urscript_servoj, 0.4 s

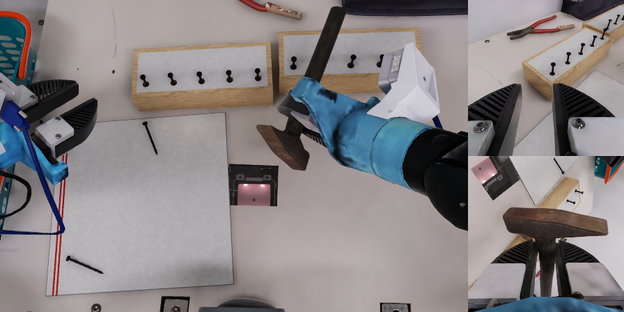R joints 41 74 -42 13 13 59, 274 -24 148, 54 54 -64, 24 63 74, 20. L joints 37 89 -27 94 -64 -37, 318 259 102, 70 -59 -39, -65 -76 0, 29. Camera 1 -1 708, 37 8 -93, 4 -100 -7
servoj([0.7101, 1.2938, -0.7333, 0.2251, 0.2208, 1.0384]) # right
rq_move(202) # right
servoj([0.6487, 1.5509, -0.4720, 1.6447, -1.1220, -0.6444]) # left
rq_move(178) # left

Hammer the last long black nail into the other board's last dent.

servoj([0.7383, 1.1649, -0.6756, -0.1867, 0.6356, 1.2763]) # right
rq_move(255) # right
rq_move(176) # left
